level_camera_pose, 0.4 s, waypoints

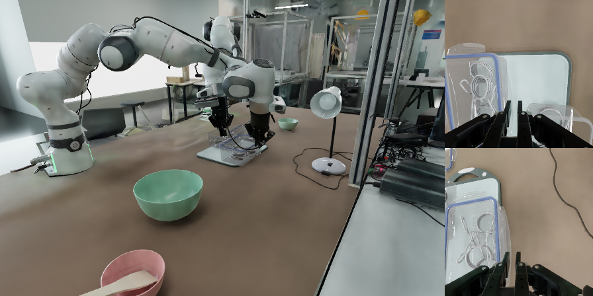R 149 367 1008, 5 93 36, 77 19 -60, 14. L 2 358 1131, 15 98 -11, -80 18 57, 13. Camera 465, 0 36 93, 100 1 0
R537592502505593536577519440014 L500590533515598489420518557013

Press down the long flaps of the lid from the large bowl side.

R537589505505591540580521443014 L501589532517598488420521557014
